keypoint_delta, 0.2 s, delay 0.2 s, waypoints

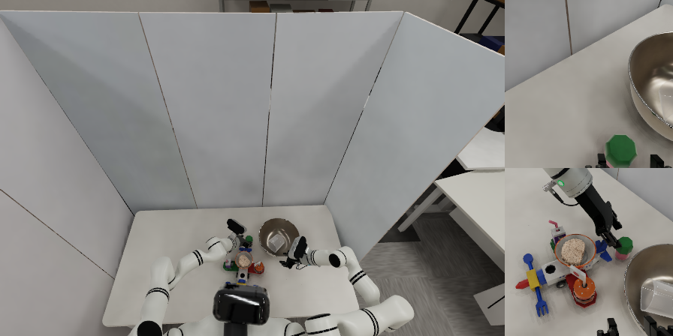R 163 1114 432, -50 81 30, 47 -4 88, 36. L -20 1204 562, 37 80 47, 78 0 -62, 53. Camera 1295, 1 75 66, 100 -1 0

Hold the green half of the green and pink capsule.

R516484531489492467491515464 L500500500503501497496501502
